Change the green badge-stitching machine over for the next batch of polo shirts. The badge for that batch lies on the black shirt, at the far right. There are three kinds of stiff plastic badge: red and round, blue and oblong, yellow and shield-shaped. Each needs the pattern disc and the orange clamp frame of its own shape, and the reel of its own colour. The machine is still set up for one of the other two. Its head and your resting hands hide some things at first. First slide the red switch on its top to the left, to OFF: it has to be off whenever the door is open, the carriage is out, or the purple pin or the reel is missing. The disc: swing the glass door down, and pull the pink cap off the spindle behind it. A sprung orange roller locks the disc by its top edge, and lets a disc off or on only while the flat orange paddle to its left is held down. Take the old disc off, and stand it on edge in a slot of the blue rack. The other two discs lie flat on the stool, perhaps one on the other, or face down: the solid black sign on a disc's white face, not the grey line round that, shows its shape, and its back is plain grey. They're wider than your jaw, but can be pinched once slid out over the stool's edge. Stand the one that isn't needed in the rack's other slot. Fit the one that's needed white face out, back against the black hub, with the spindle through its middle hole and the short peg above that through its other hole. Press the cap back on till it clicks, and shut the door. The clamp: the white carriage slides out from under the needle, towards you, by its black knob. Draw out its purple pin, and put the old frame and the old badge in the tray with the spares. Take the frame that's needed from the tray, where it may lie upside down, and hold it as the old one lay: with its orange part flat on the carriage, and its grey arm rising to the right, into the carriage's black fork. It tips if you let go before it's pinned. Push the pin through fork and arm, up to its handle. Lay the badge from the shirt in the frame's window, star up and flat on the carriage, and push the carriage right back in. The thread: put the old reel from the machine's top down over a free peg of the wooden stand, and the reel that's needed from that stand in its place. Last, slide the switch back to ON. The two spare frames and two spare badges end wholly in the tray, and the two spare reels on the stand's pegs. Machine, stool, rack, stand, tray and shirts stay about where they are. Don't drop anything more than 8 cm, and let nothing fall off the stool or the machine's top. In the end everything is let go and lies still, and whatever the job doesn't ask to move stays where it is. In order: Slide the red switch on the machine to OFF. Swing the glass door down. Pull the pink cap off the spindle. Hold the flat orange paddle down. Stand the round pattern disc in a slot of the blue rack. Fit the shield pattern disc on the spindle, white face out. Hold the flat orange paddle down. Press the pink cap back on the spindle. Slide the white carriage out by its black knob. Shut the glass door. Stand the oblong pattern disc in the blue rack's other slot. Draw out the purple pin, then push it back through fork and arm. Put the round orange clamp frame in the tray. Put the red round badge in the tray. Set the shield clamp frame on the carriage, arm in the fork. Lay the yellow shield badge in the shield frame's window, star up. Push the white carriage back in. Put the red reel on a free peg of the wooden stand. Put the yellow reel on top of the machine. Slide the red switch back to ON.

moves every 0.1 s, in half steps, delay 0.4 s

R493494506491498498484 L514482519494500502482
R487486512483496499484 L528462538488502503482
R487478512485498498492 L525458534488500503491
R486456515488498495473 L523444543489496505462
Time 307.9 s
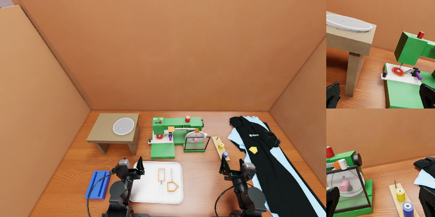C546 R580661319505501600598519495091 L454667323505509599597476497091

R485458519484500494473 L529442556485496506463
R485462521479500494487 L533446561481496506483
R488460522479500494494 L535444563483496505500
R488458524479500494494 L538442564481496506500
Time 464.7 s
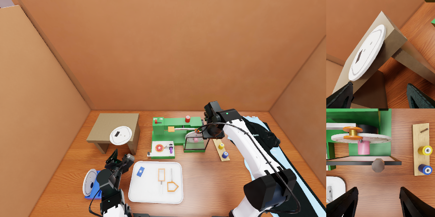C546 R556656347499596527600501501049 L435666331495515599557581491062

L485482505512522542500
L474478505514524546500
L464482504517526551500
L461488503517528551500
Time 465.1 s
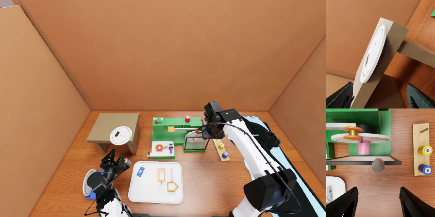C546 R556656347499596527600501501049 L431665331506509599539592490062

L465494500515530552500
L474494505514526546500
L480496510514522540500
L494506514508514527500
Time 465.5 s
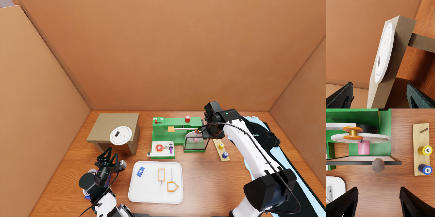C546 R556656347499596527600501501049 L426661331514502599521598495062

L499516517503508516500
L501518516501502512500
L499518519501500510500
L497518520501498510500
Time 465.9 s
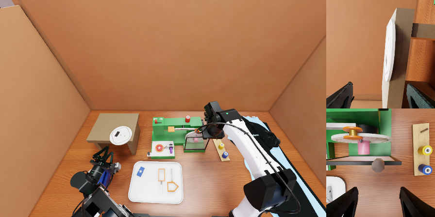C546 R556656347499596527600501501049 L423659332527498596505600501062

L497520520501498510500
L495520520500496508500
L492520517498494509500
L489518512498494509500
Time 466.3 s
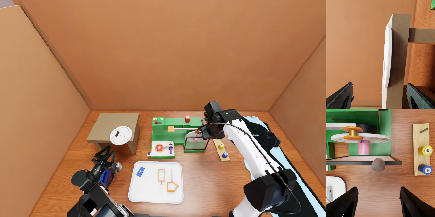C546 R556656347499596527600501501049 L425660334531498595504600501062

L486516508500494508500
L486512508501494510500
L486514508501494510500
L488516508500494508500
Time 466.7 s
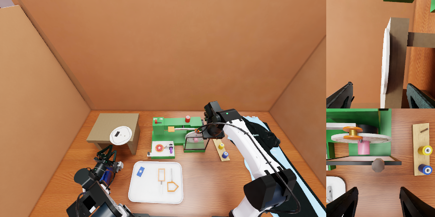C546 R556656347499596527600501501049 L426661335532498595504600500062

L490512507500496508500
L493504504502498508500
L495500504502500508500
hold
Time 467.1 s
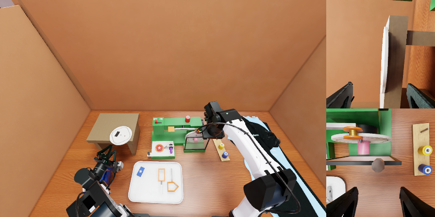C546 R556656347499596527600501501049 L426662336531499595504600500062

L498496501
hold
hold
hold
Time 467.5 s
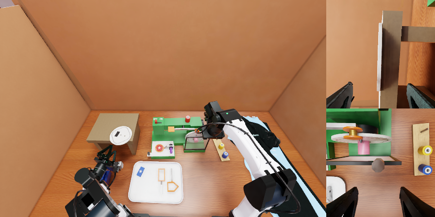C546 R556656347499596527600501501049 L425663336530500596501600500062

L505498517
L511498536
L515500550
L509502554
L500502535499494498500
